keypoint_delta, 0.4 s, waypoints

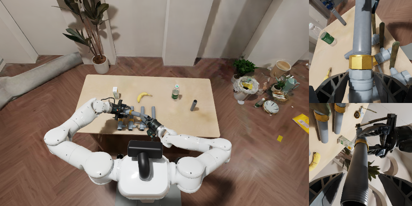R -54 1067 576, -70 11 70, -47 -81 -35, 60. L -167 1111 624, 74 65 17, -22 48 -85, 40. Camera 1273, 2 84 54, 100 -2 0

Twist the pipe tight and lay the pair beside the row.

R504499502490504490495511493 L498501500505490516497508485
